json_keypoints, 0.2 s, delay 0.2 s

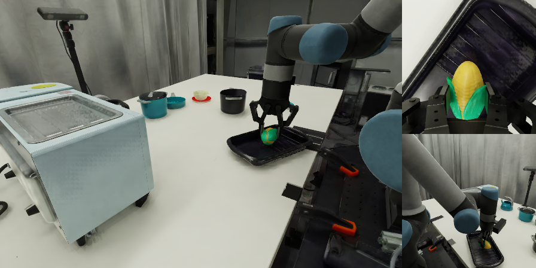R 363 -99 54, 0 4 -100, -98 -21 -1, 37. Camera 187 496 348, 52 -72 -45, -82 -58 -3
{"arm": {"points": [363.5, -103.1, 174.0, 391.4, -92.8, 54.2, 335.5, -105.0, 53.9]}}

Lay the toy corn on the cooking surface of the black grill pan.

{"arm": {"points": [363.5, -102.5, 162.7, 372.7, -95.9, 42.8, 353.1, -100.2, 42.8]}}
